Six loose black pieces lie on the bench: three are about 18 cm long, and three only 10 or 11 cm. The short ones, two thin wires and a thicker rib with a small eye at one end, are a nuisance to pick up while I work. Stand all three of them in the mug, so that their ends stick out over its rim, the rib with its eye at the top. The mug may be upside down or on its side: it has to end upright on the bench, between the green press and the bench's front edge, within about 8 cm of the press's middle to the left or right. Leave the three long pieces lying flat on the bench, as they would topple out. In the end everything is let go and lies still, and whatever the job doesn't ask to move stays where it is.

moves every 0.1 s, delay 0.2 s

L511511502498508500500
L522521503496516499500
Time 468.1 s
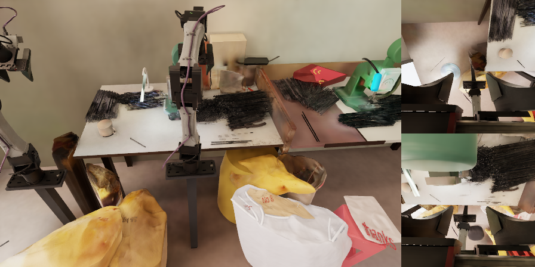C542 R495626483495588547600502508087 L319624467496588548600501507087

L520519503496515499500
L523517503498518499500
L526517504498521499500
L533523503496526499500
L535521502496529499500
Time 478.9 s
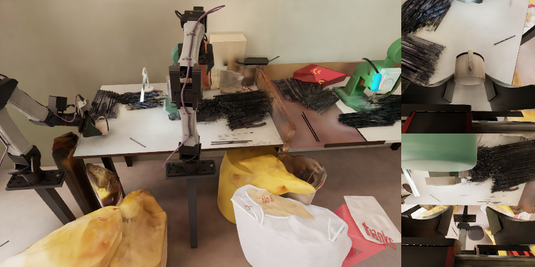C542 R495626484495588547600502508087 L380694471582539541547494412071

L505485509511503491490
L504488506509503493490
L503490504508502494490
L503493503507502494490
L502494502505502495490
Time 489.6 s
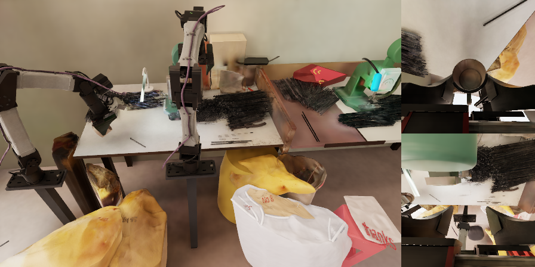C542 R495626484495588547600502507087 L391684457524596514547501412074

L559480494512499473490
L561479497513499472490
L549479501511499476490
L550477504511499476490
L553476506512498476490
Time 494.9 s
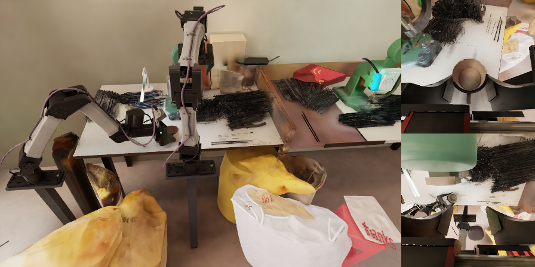C542 R495626484495588547600502507087 L468696463588525540542500409073

L501495501
L501496501
L501496501
L501497501
L501497501
L501497501501500499515
L501498501501500499515
L501498501501500499513
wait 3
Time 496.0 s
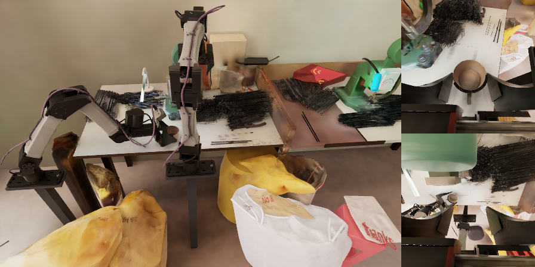C542 R495626484495588547600502507087 L468695463588524540542500409087

L488494495
L476486490
L477483490
L479463491501498498500
L477458490502497497500
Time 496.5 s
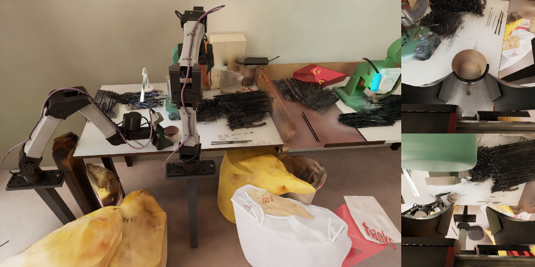C542 R495626484495588547600502507087 L461699460587528540542500409087

L475459490501496497500
R490499490503497500500 L471461491501493499500
R479498480506494500500 L467465492500489501500
R471496471509491499500 L460470492498486503500
R476490477511493499500 L470476493498487503500
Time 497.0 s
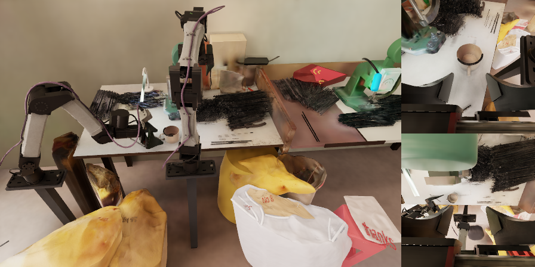C542 R493628481494589545600502510087 L450691456586529543544501410087

R476493481509494500500 L468479496497488503500
R474502485505494500500 L462483499496487504500
R467510484502493500500 L452484499495486505500
R475506488503495501500 L463483500497488504500
R476505488503497501500 L462483503497489504500
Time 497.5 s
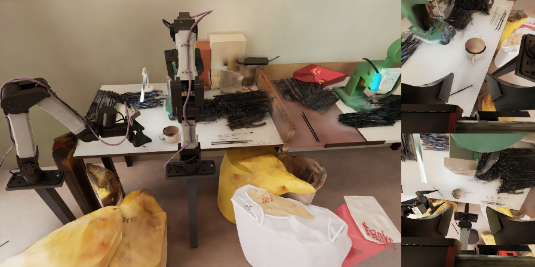C542 R480628470487586549597501525087 L437685452579534551553501415087

R474507488503496500500 L457487505496489505500
R467511485501494500500 L448488506495488506500
R476509490501497500500 L459488505496489504500
R477509492501498500491 L460489505496490504500
R475512492500497500491 L456493504495490505500
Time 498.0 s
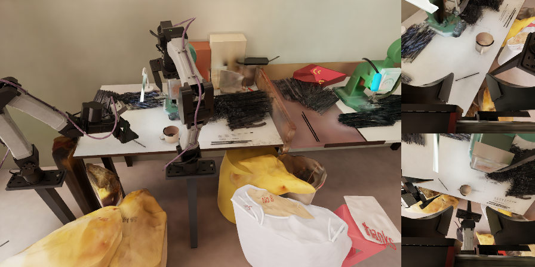C542 R468633463482587545593500537087 L423678453574537557561501421087

R468516488499495500494 L447492505494489506500
R476511492500497500500 L458490503495491504500
R475513494499498499489 L459492501495492505500
R472516495498497499489 L457497500493493506500
R466523492496495497493 L450496500492492507500
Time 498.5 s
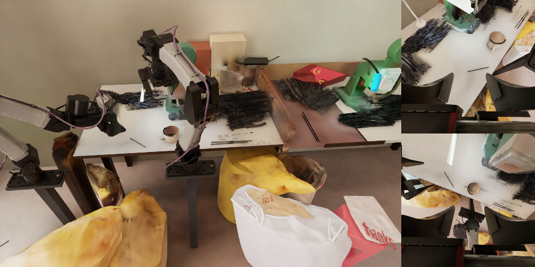C542 R458638458479589541589500545075 L410673456566540563569501427087

R474519495496497498500 L460496497494495505500
R474519496497497498489 L461496495493496505500
R472520496497496498489 L459498495493496506500
R466525493495493496494 L452495496493495507500
R473521496496496497500 L464493494495497505500
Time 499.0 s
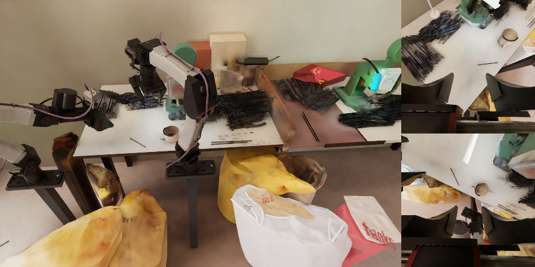C542 R447646454480592532584500554057 L394670459558546567576500435087

R473522496495496497489 L465491493494497505500
R472523495495495497489 L463487494494497505500
R466528493493492496493 L457481497495495504500
R472523494494494497500 L467481496497497503500
R472523495494494497489 L468483492496497503500
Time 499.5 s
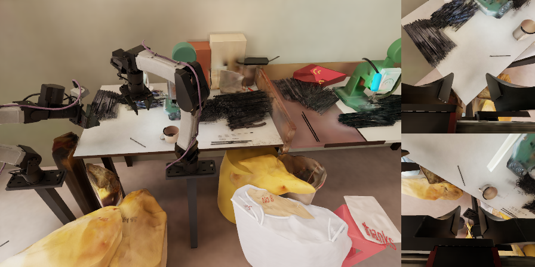C542 R436656452484596523578498562047 L377669461548554570582500443087

R470523495494493497489 L466484490494497503500
R465527494492491496494 L458481491494494503500
R470520495493492497500 L469481491496496502500
R471519498494492498493 L470483486495496503500
R472520500493491497492 L468484484493495503500
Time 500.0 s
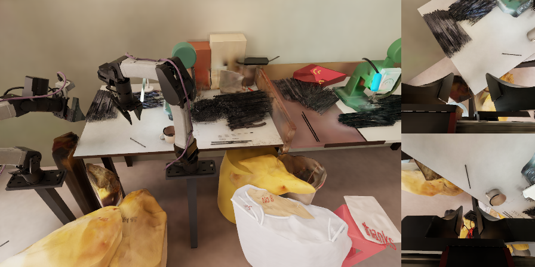C542 R426668450493599513573496569036 L362664462538558572588500453087

R469526501492489495495 L459480485493492503500
R475523499492490495500 L469482485495494502500
R482526503492491495500 L486488483496499501500
R487526508492491494500 L499494483496503501500
R488530513491491493500 L503493486498503500500
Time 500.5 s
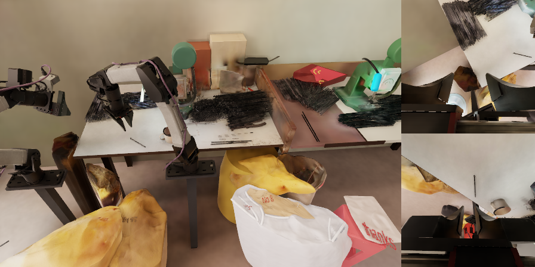C542 R417678452499600505567497575029 L348660461528564572593501464087

R493525510492492494500 L503490489
R501521509493495495500 L502490491
R505515508495496497500 L502489491
R504514508496497498500 L502489491
R503515507496497498500 L503489491
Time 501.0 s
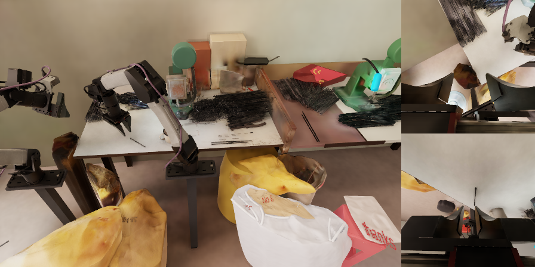C542 R414689456506600499561498579029 L349661460529566570593500462087

R503514505496498498500 L503489491
R503512504496498498500 L502489491
R503511503496499499500 L502489492
R503511503496499499500 L502489492
R504511502496499498500 L502489492
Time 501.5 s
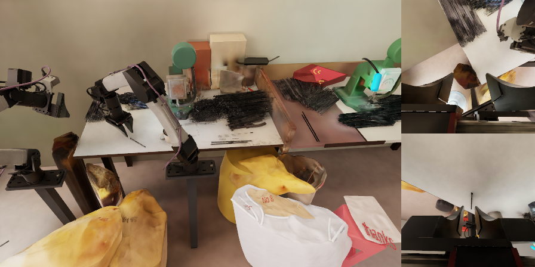C542 R415693459507600498560498580029 L349661460529566570592500462087

R505512501496498497500 L502489492
R505510499496498497500 L502489492
R504507499496499498500 L502489491
R504505498497499498500 L502489492
R504504498497499498500 L502489492
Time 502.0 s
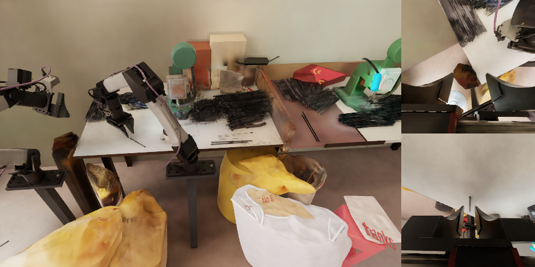C542 R415695461507600497559498580029 L349661460529566570592500462087

R504504497497499498500 L502489491
R505504497496499498500 L502489492
R505504497496499498500 L502489491
R505504497496499498500 L502489491
R505504497496500498500 L503489492
R505504496496500498500 L503489492
R504503496497500498500 L502489492
R504503496497499498500 L501489492
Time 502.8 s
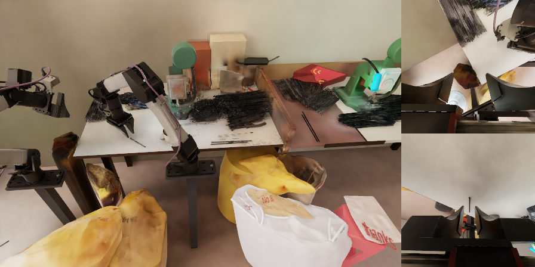C542 R415696461507600497559498581029 L349661460529566570592500462087

R504503496497499498500 L502489492
R504503496497499498500 L503489491
R504503496497500498500 L502489492
R504503496497500498500 L502489492
R504503496497500498500 L502489492
R504502496498500498500 L502489492
R504502497498500498500 L502489492
R504502497498500498500 L502489492
R504502497498500498500 L502489492
R504502497498500498500 L502489492
R504502497498500498500 L502489492
R504502497498500498500 L502489492
R504501497 L501489492
R504500497 L502489492
R503500498 L502489492
R503500498 L502489492
R504506497 L502489492
R505510497 L502489492
R505513497 L502489492
R503512499 L502489492
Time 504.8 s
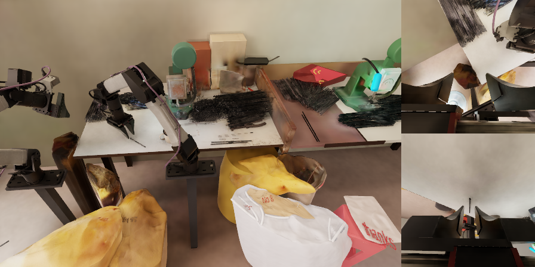C542 R416697460508600495559499581029 L349661460529566570592500462087

R500511501 L502489492
R499511502 L502489492
R499511501 L502489492
R499512501 L503489491
R499512501 L503489491
